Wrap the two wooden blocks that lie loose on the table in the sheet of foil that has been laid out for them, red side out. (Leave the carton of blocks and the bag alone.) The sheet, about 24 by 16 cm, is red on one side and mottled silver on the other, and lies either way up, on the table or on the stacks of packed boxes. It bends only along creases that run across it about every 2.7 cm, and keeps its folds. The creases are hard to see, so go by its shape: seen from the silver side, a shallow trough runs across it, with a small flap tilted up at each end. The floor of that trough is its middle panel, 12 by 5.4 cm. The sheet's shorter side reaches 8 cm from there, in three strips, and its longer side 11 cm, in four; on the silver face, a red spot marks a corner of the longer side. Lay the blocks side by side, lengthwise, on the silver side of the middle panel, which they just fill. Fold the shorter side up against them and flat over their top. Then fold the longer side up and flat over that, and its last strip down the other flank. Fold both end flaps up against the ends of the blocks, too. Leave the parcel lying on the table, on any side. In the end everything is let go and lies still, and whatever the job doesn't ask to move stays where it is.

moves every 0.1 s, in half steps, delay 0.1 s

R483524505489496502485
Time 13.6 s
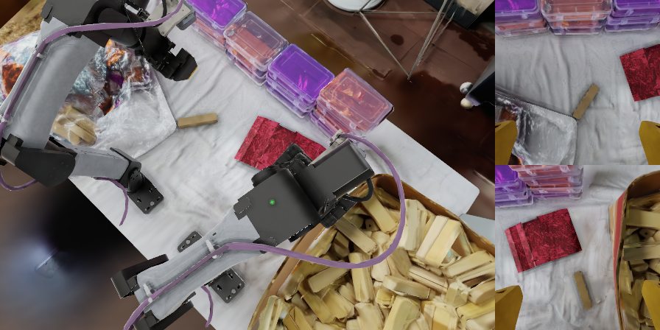C575 R531644285533587537570504429093 L462650352537588531573493432093

R468546511479492505485
R449586502464488508468
R442608484454488507475
R445620465449488504479
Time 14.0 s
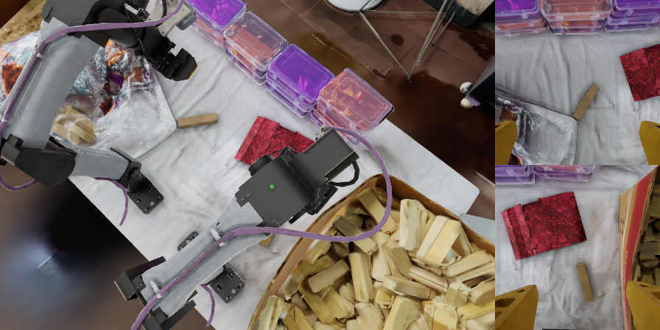C575 R524654287525593528575500434061 L462650352537588531573493432093

R453616454447486499491
R466614450450486496495
R472616449450486496500
R482616450461488493500
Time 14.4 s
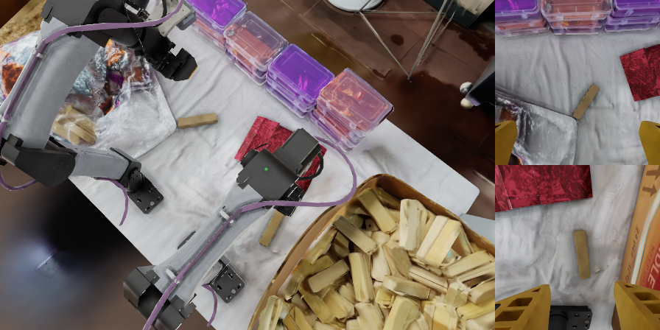C575 R514677281516599502582488444047 L462650352537588531573493432093

R489614454473492491500
R502602462487496490500
R511586471498496488500
R523560486504496487500
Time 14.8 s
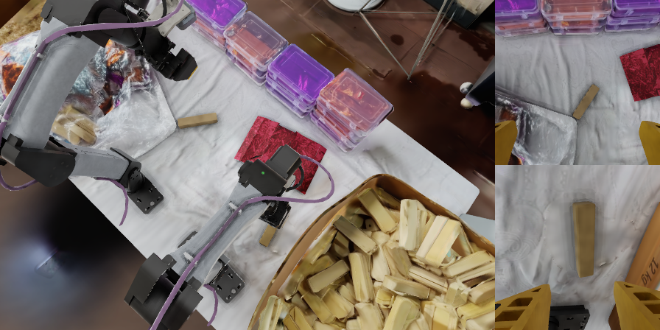C575 R510698273513598486585481450047 L462650352537588531573493432093

R528544490506498487500
R525522494504498488500
R517508497501498492500
R511498496499496494500
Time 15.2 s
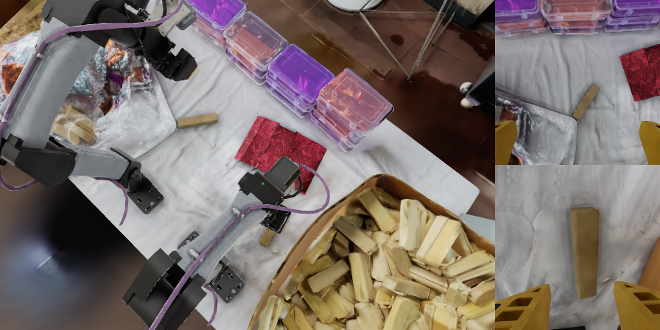C575 R512706272517598489584480450047 L462650352537588531573493432093

R506496491
R504496488
R502496486
R500498486
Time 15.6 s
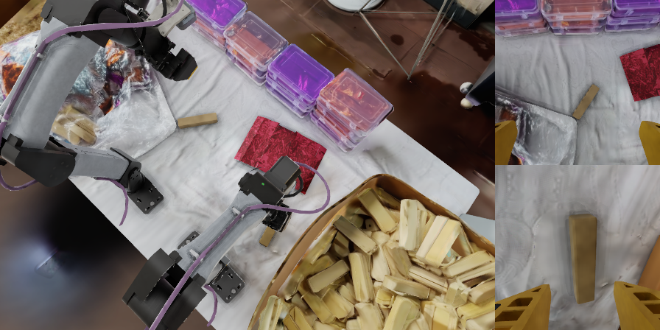C575 R513706273518598490584479451047 L462650352537588531573493432093

R500498490
R497498491
R499498496
R497500495
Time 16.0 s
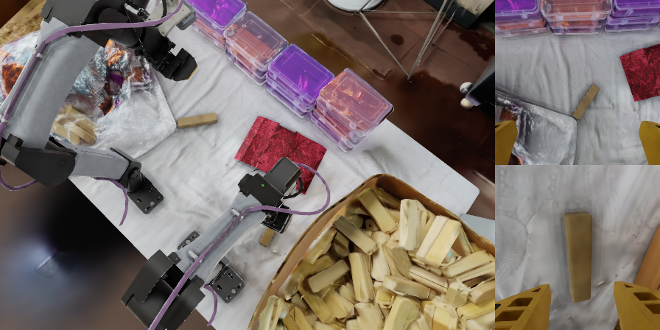C575 R514706272520597489584477451047 L462650352537588531573493432093

R496500497
R496500497
R496500497
R496500497
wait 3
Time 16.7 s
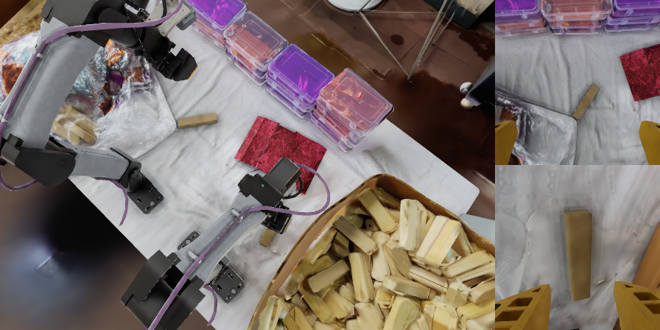C575 R513706272519597489584478451047 L462650352537588531573493432093

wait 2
R501522494
R502544486
R507564483
R518568491505498497500
